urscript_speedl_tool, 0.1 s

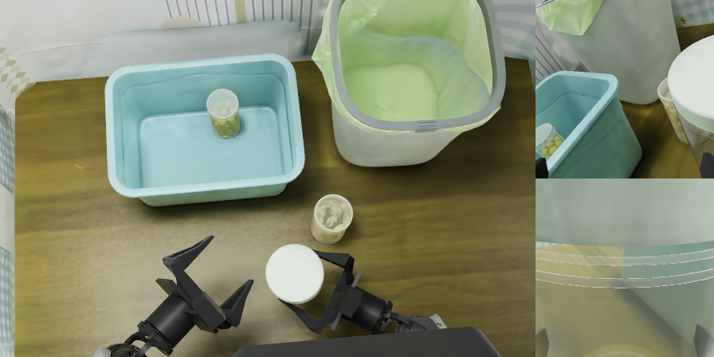R 48 1132 154, -89 3 45, 44 -12 89, 87. L -61 1039 160, 65 19 73, 62 42 -66, 89. Camera 1273, 0 96 27, 100 0 0

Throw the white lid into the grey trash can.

speedl(in_tool([0.204, 0.060, -0.102, -0.10, -0.07, -0.44]), a=5) # right
rq_move(56) # right
speedl(in_tool([0.024, -0.002, -0.017, 0.05, -0.02, 0.01]), a=5) # left
rq_move(1) # left
